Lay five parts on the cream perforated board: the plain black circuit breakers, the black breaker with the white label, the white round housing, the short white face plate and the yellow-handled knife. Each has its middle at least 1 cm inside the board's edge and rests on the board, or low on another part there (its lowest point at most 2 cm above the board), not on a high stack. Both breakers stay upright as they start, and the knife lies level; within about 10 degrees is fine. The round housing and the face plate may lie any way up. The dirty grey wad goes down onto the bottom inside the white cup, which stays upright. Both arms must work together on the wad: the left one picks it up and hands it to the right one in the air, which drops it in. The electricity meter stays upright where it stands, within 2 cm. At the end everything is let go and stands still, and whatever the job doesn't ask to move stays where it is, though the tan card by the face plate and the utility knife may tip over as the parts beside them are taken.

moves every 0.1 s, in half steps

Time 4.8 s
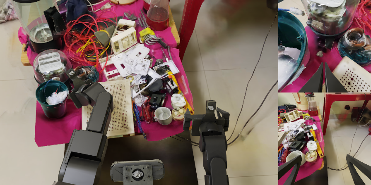C556 R552739393498537593600500503099e567750278 L435764425447570548569503572003e447730332

L478522500
L476510518518498505500
L474508522528498510500e494504494
L484510508519498507500e489504495
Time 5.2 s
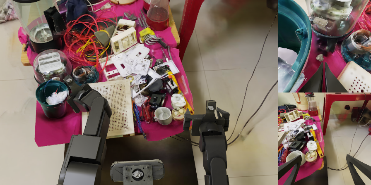C556 R552739393498537593600500503099e567750278 L432768428445561557568494573003e447732329

L481500508504502514500
L476498506498502516500
L468498506498500516500
L463504503495498515500
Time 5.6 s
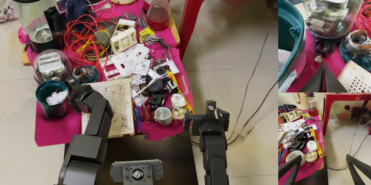C556 R552739393498537593600500503099e567750278 L432768429442557558570497572003e447731330

L462502504495498515500
L462502504495500515500
L462502504495500515500
L464502500496498512500e474488512
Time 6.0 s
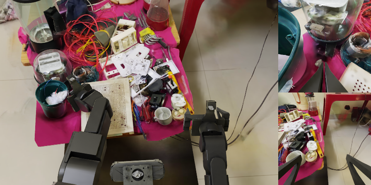C556 R552739393498537593600500503099e567750278 L430768430439554558570501572003e446729332

L467504498496498508500e475490509
L470502498497500507500
L472502497499498506500
L471502495499498506500
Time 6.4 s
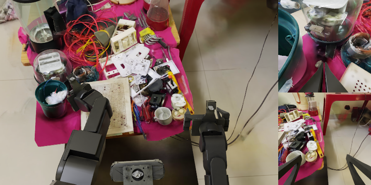C556 R552739393498537593600500503099e567750278 L429768430439553558570503571003e445728333

L472504494496498505500
L475502495
L483504497
L488504496
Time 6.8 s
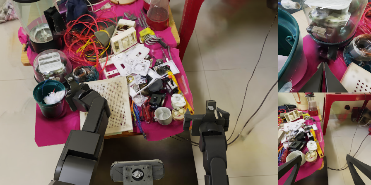C556 R552739393498537593600500503099e567750278 L427768430438553558570503571003e444728333

L488504496
L506504494
L517504493
L523504495
L528504496
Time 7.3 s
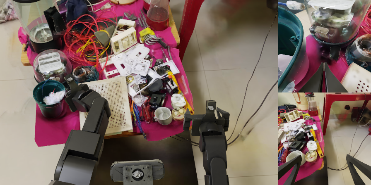C556 R552739393498537593600500503099e567750278 L426768429436553556568505573003e444728333

L537504497
L542504499
L545504499
L545504499
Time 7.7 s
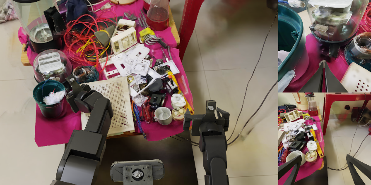C556 R552739393498537593600500503099e567750278 L428768429435553555568505574003e445728333

L545504499e512494507
L545504499e510494508
L535502503
L520502501
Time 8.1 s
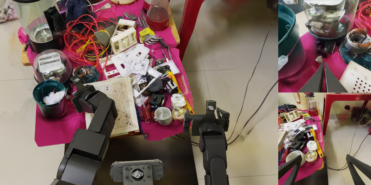C556 R552739393498537593600500503099e567750278 L432768428436552556568506573003e446728334

L520502501
L520502501
L520502501
L520502501
L517502501
